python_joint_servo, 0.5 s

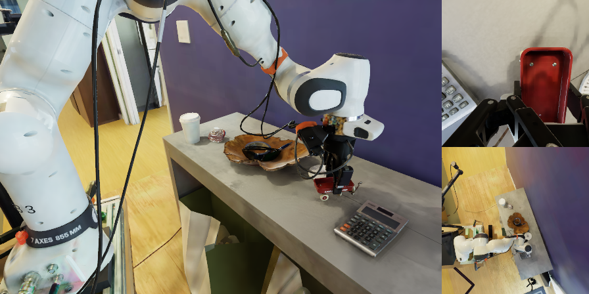R joints 11 39 -16 -101 16 139 8, 655 -37 43, 0 0 -100, 35 94 0, 51. Camera 193 -520 501, 26 85 -45, 94 -34 -9
arm.servo_j([0.200, 0.687, -0.281, -1.769, 0.273, 2.423, 0.146])
arm.gripper.move(0.051)

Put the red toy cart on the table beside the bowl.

arm.servo_j([0.201, 0.696, -0.284, -1.768, 0.277, 2.429, 0.159])
arm.gripper.move(0.070)
